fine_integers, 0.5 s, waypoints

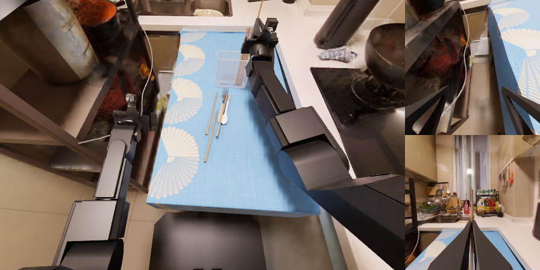R 807 -158 263, 92 -1 38, 0 -100 -3, 4. L 609 272 26, 85 9 -52, 1 -99 -14, 99. Base. Camera 218 26 540, 50 0 -86, 0 -100 0
80713,-15795,26310,-17336,365,-25971,415,60910,27231,2618,-26315,865,-14629,9915,0,0,0

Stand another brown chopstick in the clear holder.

80392,-15590,20760,-17548,346,-25825,2068,60904,27247,2604,-26324,842,-14611,9915,-10,1,2
